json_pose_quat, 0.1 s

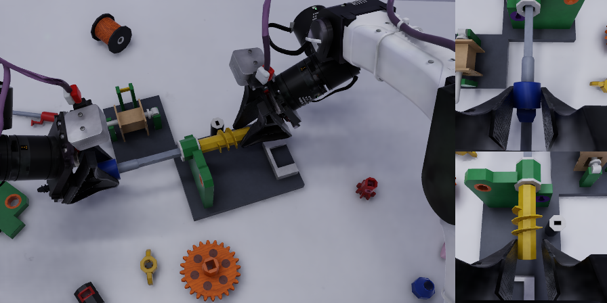R 367 -48 89, -28 82 -51, 95 32 0, 27. L 298 150 89, 27 -82 -50, -95 -32 1, 30. Camera 3 12 706, 47 -5 -88, -1 -100 5
{"right": {"position": [0.367, -0.048, 0.089], "rotation": [0.404, -0.507, -0.705, -0.288], "gripper": 0.027}, "left": {"position": [0.298, 0.150, 0.089], "rotation": [0.296, 0.704, -0.502, 0.406], "gripper": 0.030}}

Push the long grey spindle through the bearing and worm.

{"right": {"position": [0.369, -0.061, 0.090], "rotation": [0.408, -0.512, -0.702, -0.283]}, "left": {"position": [0.299, 0.150, 0.089], "gripper": 0.000}}
